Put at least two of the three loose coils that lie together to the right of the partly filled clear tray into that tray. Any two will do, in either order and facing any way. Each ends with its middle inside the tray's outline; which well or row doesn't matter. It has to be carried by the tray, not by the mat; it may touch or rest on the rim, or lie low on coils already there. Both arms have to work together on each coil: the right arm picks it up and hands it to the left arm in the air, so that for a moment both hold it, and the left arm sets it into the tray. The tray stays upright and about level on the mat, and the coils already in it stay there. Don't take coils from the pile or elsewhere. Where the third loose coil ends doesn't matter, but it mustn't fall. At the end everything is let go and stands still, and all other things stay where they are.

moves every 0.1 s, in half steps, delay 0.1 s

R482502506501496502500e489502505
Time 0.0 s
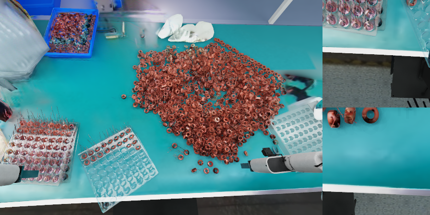C568 R607666257499600500600501509094e639627216 L400628248499600500600501508094e366593214

R431506524502486506500e456502517 L501496502
R368510540505472511500e415500533 L501496502
R320506545508460511500e385494539
R294498540511454509500e367484538
R289486530516452505500e364474530
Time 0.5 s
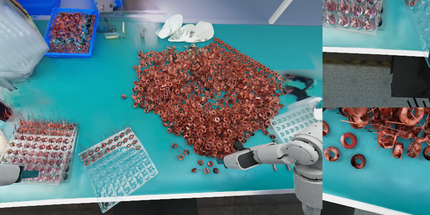C568 R576669265492600503594506533094e621626222 L400628248499600499600501508094e366593214

R308480519518454501500e374468521
R350478508517462500500e401470510
R410482502512478499500e441480504
R464492499504492499500e477492502
R493498500
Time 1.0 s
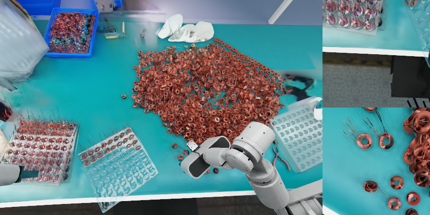C568 R539665268490599513578500562094e596620227 L400628248499600500600501508094e366593214

hold
hold
hold
R502500503500516503460 L500500500500500500465
R505502506501532502460 L500500500500500500465
R505504506500536500460 L500500500500500500476e479474491
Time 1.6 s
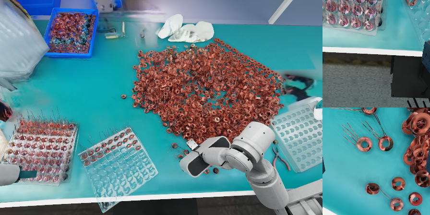C568 R539665269490598515583500555077e595620226 L400628248499600500600501508077e366592214

R504506505500534500469 L500500500500500500490e473468487
R504508505500534500482
R505508504500534500494
R505510504500534500500
R504510505498536501500 Le481476491
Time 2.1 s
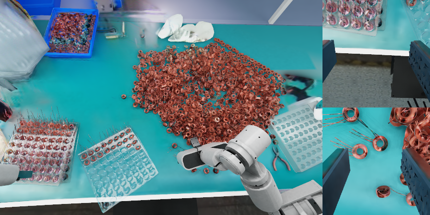C568 R540667271496598518597499524041e591622224 L400628248499600500600501507061e364589213

R502512503498536501500 Le481476491
R502512503500534500500
R502512503500534500500
R501514502500534500500
R503516500500534500500
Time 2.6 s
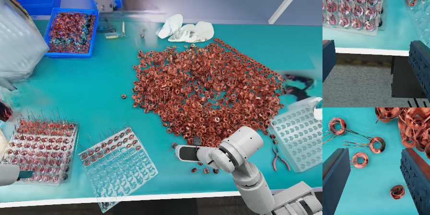C568 R541670272502598518599500490041e586623222 L400628248499600500600501507061e362587213

R503516500500536500500
R501516502500536500500
R498516501500534500500e489496498
R500516500500534500500e493494500
R501518502500534500500
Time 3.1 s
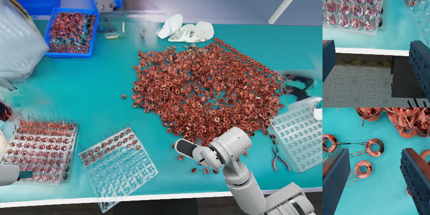C568 R542675272508598516590500456041e582624220 L400628248499600500600501508061e361587212

R501518502500534500500 Le493490498
R500518500498534501500 Le493490498
R499520498498532501500
R500520500500528500500
R500520500500514500500
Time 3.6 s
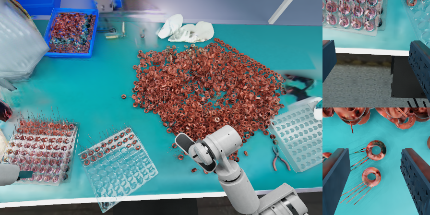C568 R543680273513598513572500430041e578624219 L400628248499600500600501508061e361586212

R499518498e514500505
R500512500e516498508
R501512502
R498514501
R498512501
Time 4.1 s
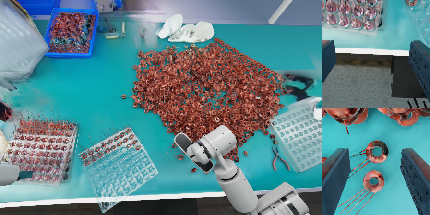C568 R542684273513598512569500428041e579624219 L400628248499600500600501508061e361585212

R500508500
R500508500
R500510500e512498506
R502510499e513498508
R501508502
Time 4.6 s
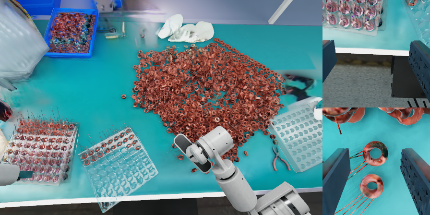C568 R543687272513598512569499427041e580625219 L400628248499600500600501508061e361585212

R500508500
R499506498
R499504498
R500504500
R500506500
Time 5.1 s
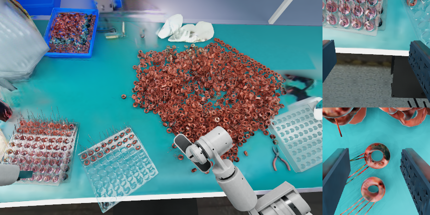C568 R542688273513598512569500428041e581625219 L400628248499600500600501508061e361585212

R500506500
R500504500e510494507
R499504498e511494509
R500504500
R500504500
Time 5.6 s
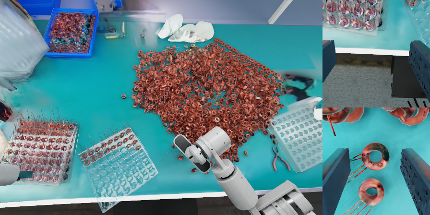C568 R543690272513598512569500428041e582624220 L400628248499600500600501508061e361585212

R500504500
R498506501
R498506501
R500504500
hold
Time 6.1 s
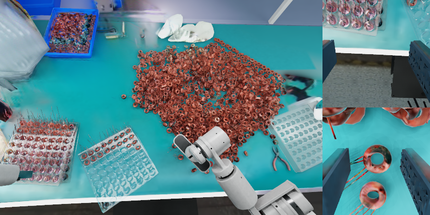C568 R543691273513598512569500427041e582625220 L400628248499600500600501508061e361585212

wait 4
R500510497
R501518494
R501518494
R502518499
R500510500500500500476
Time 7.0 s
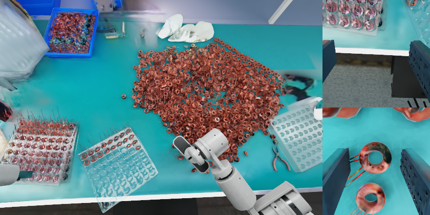C568 R542694272513598512569500428041e583626219 L400628248499600500600501508061e361585212

R500502500500500500476
R500500500500500500486
R500500500500500500494
R500500500500500500495
R500500500500500500495
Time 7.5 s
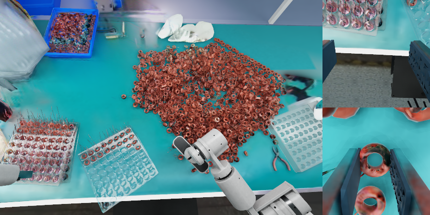C568 R542695272513598512569500428022e583626219 L400628248499600500600501508061e361585212

R500492500500500500505
R500482500
R500478500
R500476500
R498474501
R497474500e505484514
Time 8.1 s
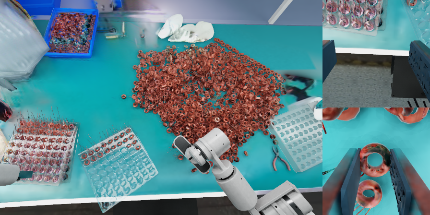C568 R543691272513598512569499428022e583625220 L400628248499600500600501508061e361585212

R493476498e505482514
R492476499
R494486499
hold
hold
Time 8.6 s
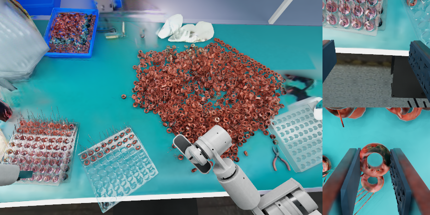C568 R541686272513598512569500427022e583622222 L400628248499600500600501508061e361585212

hold
L503504500e500502500
L512510503500506497500e503506500
L525518507500512493500e504514502
L534528510499516488500e506522501
L545534511499522486500e506528501
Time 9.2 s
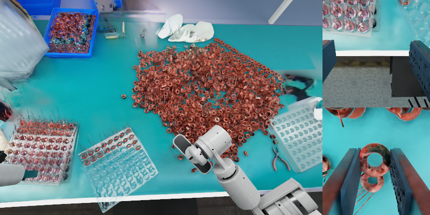C568 R542686272513598512569500427022e583622222 L404631249503600500600497501061e361587212

L555540514503526483500e508532501
L563548516503528480500e509540499
L572552514503530478500e512544499
L579554514507534475500e512548496
L582556514508536474500e514552495
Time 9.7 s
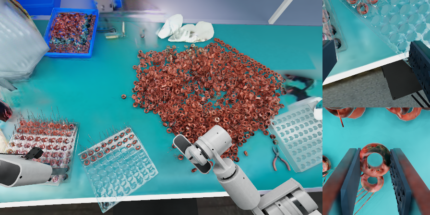C568 R542686272513598512569500427022e583622222 L421643253521598500594479473061e364597212

L587556513510534473500e517554493
L591556513513534471500e516556488
L590554511516534471500e517560485
L590554511520534470500e519560481
L589552509523532471500e519560479
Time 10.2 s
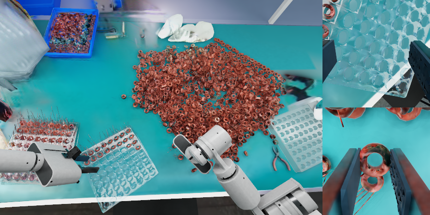C568 R542686272513598512569500427022e583622222 L445658258547588501571463440061e368612209

L585548507524528472500e519560476
L581544510527526473500e520560473
L576542509528522474500e520558470
L570540508529518476500e521556467
L565536507532516479500e520552466
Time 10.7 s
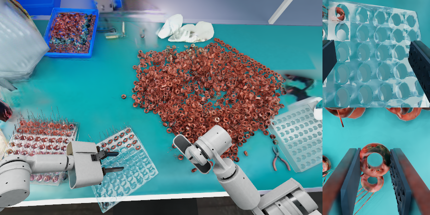C568 R542686272513598512569500427022e583622222 L468670261569572507542469415061e374628202

L558534507531514482500e520548466
L550532508531512482500e518546464
L545530504531508485500e517542463
L536526506528504487500e516538464
L530526503526504491500e517534465
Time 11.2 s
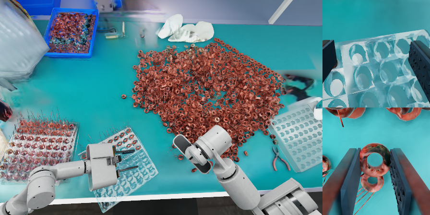C568 R542686272513598512569500427022e583622222 L482678263581555519528492404061e378640192

L525522504524502492500e515530469
L520518503521500495500e512524472
L516516501518500497500e509520476
L511514502515500497500e509516481
L507510500510500497500e507512485
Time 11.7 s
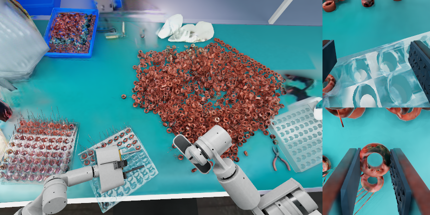C568 R542686272513598512569500427022e583622222 L488683264584546528526511404061e382647185

L504506499e504506492
Le500502497
hold
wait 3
R496500501500498500500e500500500
R486502501500490503500e497498500
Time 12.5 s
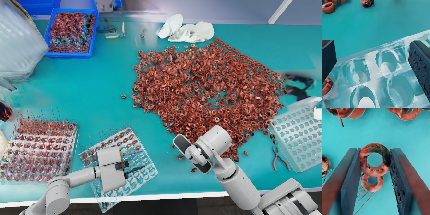C568 R541685272513598512569500427022e582622222 L488684264585545529526514404061e383648184

R470506497498480507500e493500498
R456508495494472509500e490498497
R444508494494466512500e486496498
R434506494496462515500e485498496
R427504492497456517500e484498495
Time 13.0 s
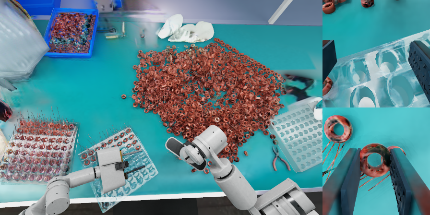C568 R530687271502599510585504447022e580621221 L488684264585545529526514404061e383648184

R422504488499454518500e484496495
R418500486501454519500e482496496
R416498487501454519500e481494494
R418496486504454519500e479494495
R421492483505458521500e482498493
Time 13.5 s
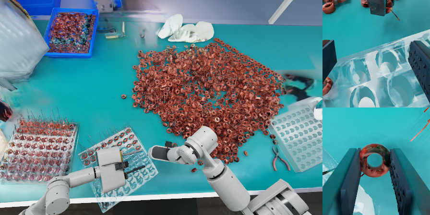C568 R508688267481598507598520490022e575620220 L488684264585545529526514404061e383648184

R428492486506462518500e484496495
R435490488507466517500e484494495
R443488490506470515500e486496495
R454492491507478512500e489496495
R466494495504484509500e493498498
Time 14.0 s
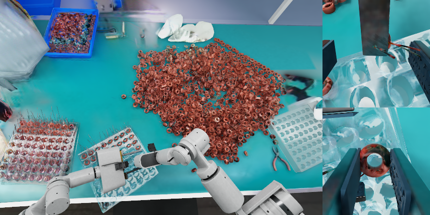C568 R491685264464593503591534524022e571619218 L488684264585545529526514404061e383648184

R482496496504490505500e494498499
R493496498e500502500
hold
hold
hold
